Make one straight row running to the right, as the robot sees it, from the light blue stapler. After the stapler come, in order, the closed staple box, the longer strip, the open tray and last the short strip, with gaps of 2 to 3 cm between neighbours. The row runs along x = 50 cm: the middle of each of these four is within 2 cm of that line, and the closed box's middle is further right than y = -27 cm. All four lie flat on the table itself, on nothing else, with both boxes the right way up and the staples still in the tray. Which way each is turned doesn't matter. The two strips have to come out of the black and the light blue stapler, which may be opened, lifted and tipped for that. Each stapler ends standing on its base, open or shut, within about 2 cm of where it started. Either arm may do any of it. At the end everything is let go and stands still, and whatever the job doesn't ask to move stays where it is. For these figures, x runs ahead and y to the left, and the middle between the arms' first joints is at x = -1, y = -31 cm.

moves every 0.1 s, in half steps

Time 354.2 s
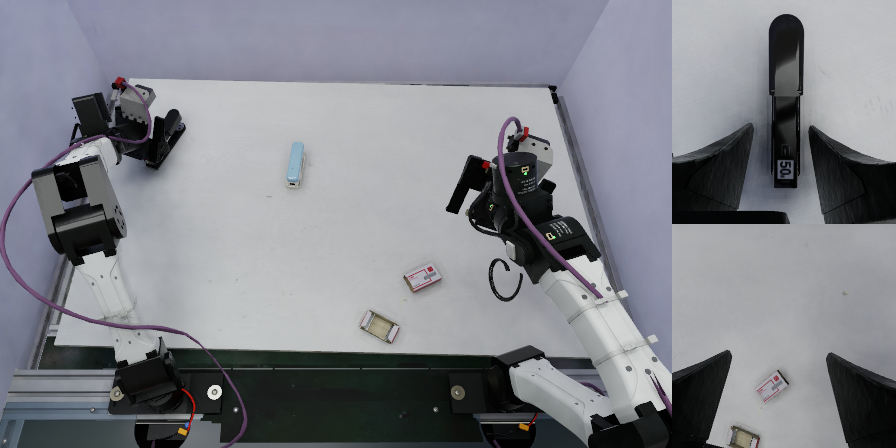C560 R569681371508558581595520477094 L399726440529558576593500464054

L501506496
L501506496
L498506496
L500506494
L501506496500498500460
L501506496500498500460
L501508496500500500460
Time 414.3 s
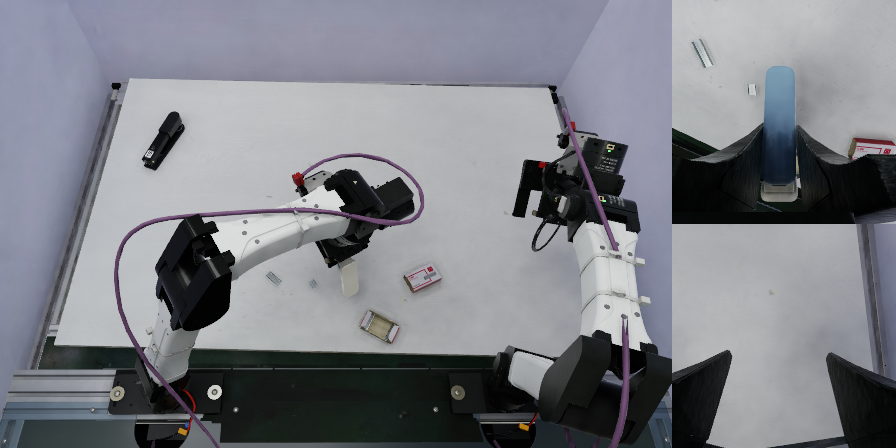C560 R602691375512573568598501481094 L503707359475589539586502551029

L505458515512500505490
L505458518512500505490
L507458519512500505490
L501462514510500504490
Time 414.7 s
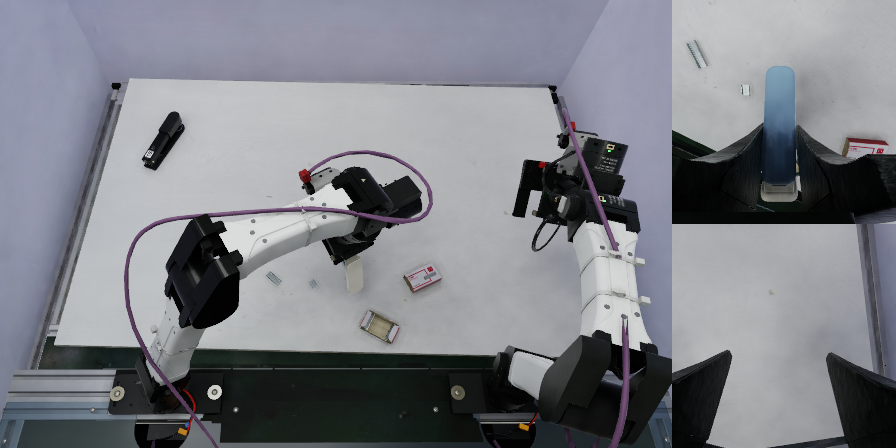C560 R602691375512573568598501481094 L505706360474588540586502551029

L495462512510500504490
L492464509509500502490
L492464509509500502490
L493464510510500501490
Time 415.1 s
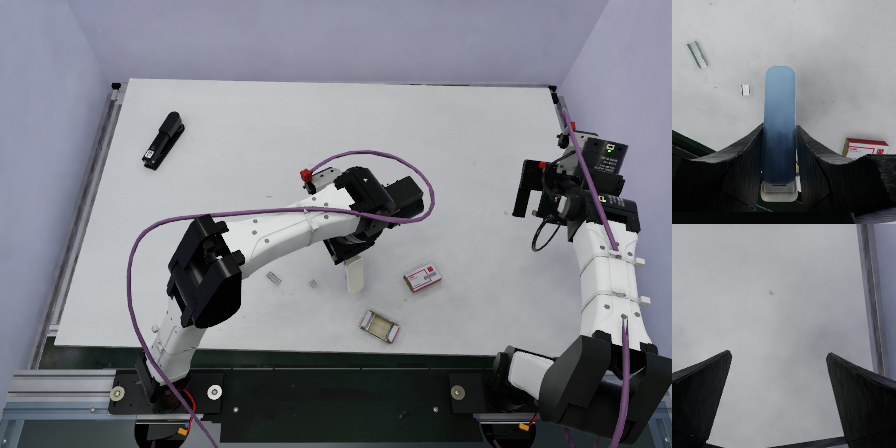C560 R602691375512573568598501481094 L505706360474587541586502551029

L493464510510500501490
L493464510510500501490
L493464510510500501490
L493464510510500501490
L495466509507500501490
L495472506506500500490
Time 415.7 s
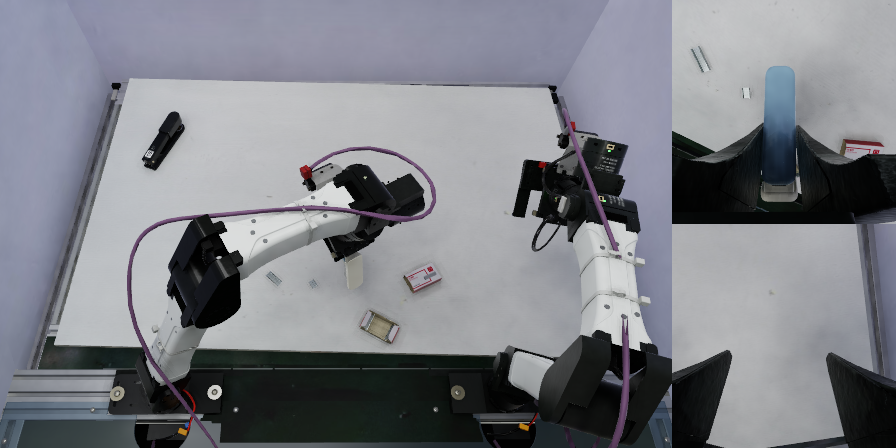C560 R602691375512573568598501481094 L505704361473586543586501551029

L496482502
L496490499
L497490500
L497490500
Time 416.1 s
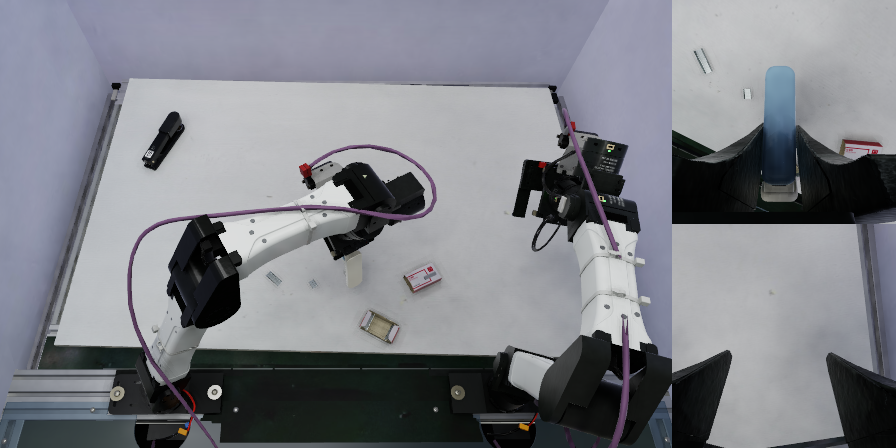C560 R602691375512573568598501481094 L505703362472586543586502551029

L499490499
L500490500
L500490500
L500492500
L500492500
L500490500
L500490500
L500490500
L500492500
L500490500
L492488530511506502490
L482486559521510503490
L476482581527514506490
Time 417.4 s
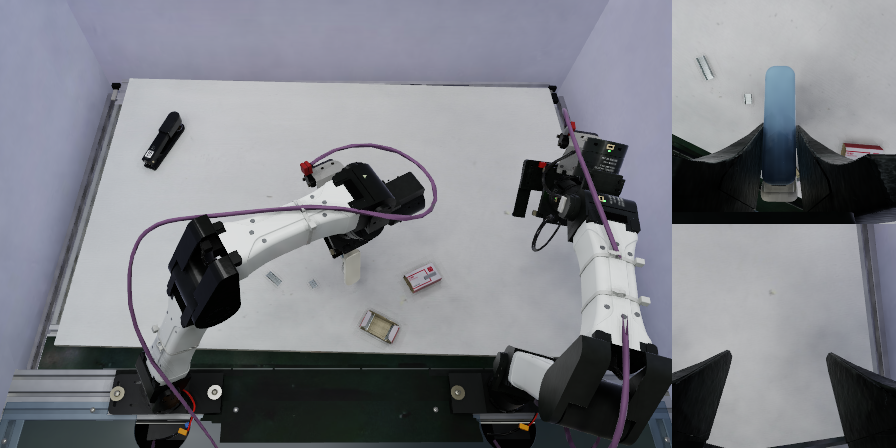C560 R602691375512573568598501481094 L504703364472583547587502549029

L470482596532518507490
L463478607536518508490
L464474602537520507490
L470468605540522506490
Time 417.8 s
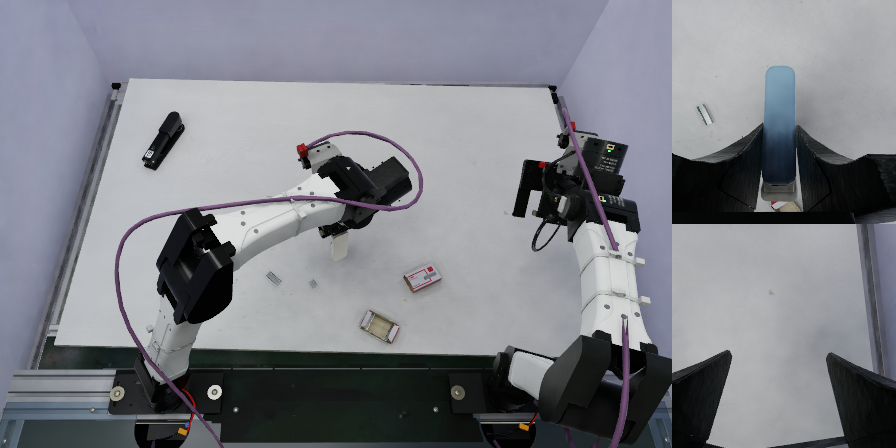C560 R602691375512573568598501481094 L500703375471576558590501544029

L473466608540522506490
L476466607540522506490
L475466612541522505490
L475464612543522506490
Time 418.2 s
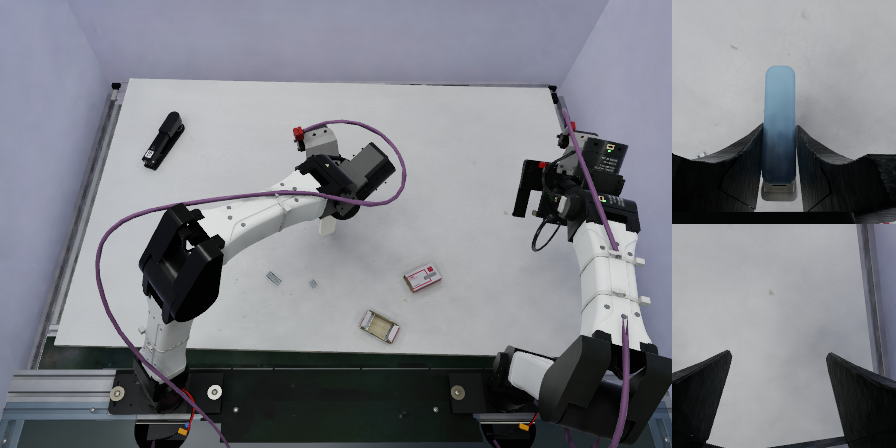C560 R602691375512573568598501481094 L494703390474565571594500534029

L479460610544522505490
L480454614545522503490
L480450614547522502490
L480448611547520502490
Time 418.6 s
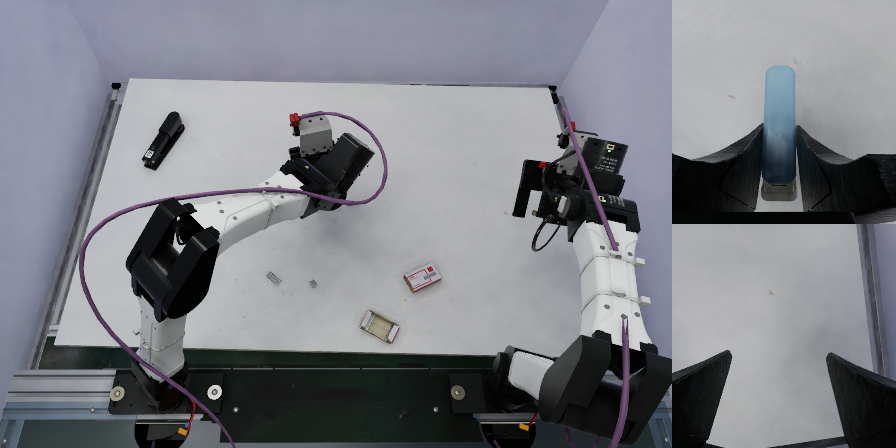C560 R602691375512573568598501481094 L490703403478553582597501525029

L480444614550520502490
L483440614550522502490
L487442610548524500490
L487452610547526502490
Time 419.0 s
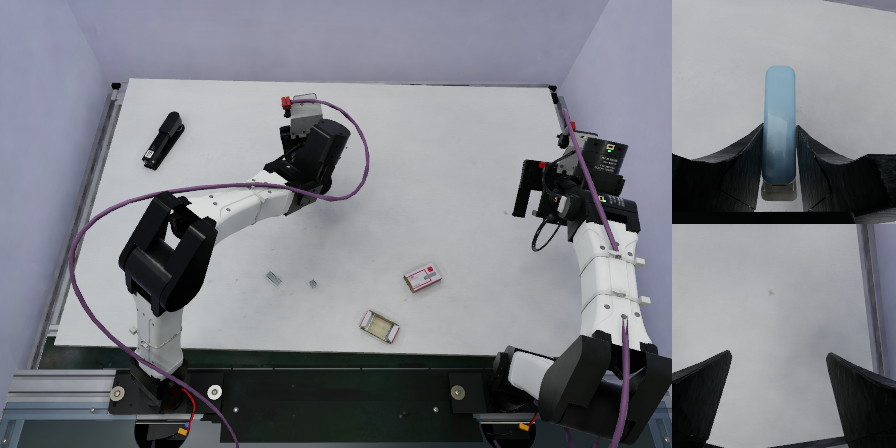C560 R602691375512573568598501481094 L485698417482537591598501520029

L491466605544528502490
L495482595540526504490
L500490575531524504490
L503494559527522503490
